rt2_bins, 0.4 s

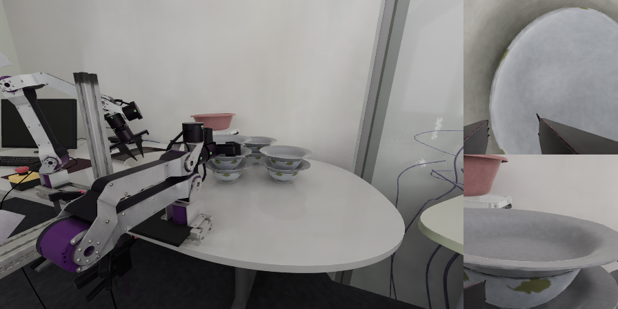R 240 -300 191, 100 -2 -6, -1 -99 11, 89. L 204 76 123, 31 -21 -93, 75 -55 37, 25. Camera -372 -583 348, 90 36 -27, 37 -93 0

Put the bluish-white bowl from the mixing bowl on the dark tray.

0 128 128 128 128 128 128 0 128 125 125 129 132 129 187
